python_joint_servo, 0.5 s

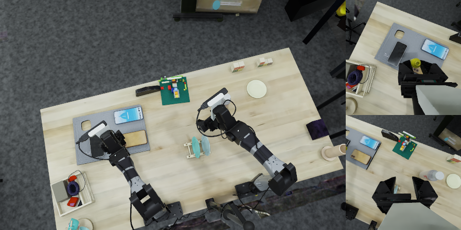R joints 24 87 76 -39 0 0, 392 -77 203, 59 26 -76, 40 -92 0, 68. L joints 20 96 67 -22 -2 -2, 426 410 118, 57 25 -78, 38 -92 -1, 36. Camera 58 174 1469, 28 -7 -96, -26 -97 0
right.servo_j([0.411, 1.511, 1.319, -0.672, 0.004, -0.003])
right.gripper.move(0.068)
left.servo_j([0.346, 1.672, 1.164, -0.380, -0.029, -0.027])
left.gripper.move(0.036)

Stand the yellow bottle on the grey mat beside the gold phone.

left.servo_j([0.386, 1.742, 1.050, -0.189, -0.007, -0.012])
left.gripper.move(0.016)
